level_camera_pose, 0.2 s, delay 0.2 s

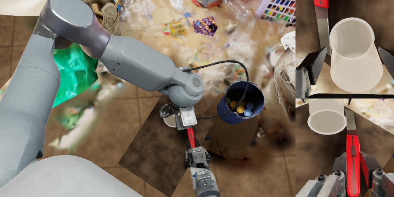R 166 1027 155, -8 56 83, 97 -15 19, 21. L 104 1000 242, 0 100 0, -98 0 -21, 76. Camera 1187, 0 96 29, 100 0 0
R542757289492556583597485519021 L526750310500600500402500479076

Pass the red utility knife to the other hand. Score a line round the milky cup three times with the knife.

R542757289492556583597485519000 L525749310500600500402500479062
